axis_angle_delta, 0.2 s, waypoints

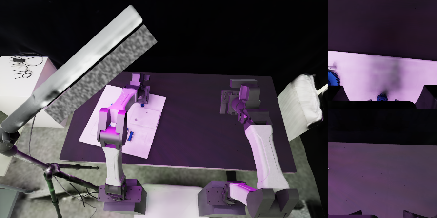R 343 -243 239, 75 2 -66, 2 -100 0, 73. L 482 183 43, 50 -6 -86, -13 -99 0, 40. Camera -105 27 998, 50 3 -87, 3 -100 -2

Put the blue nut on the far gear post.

left position: 0.0 0.4 -1.1; rotation: 0.10 0.70 0.71 0.7; gripper: 3.9
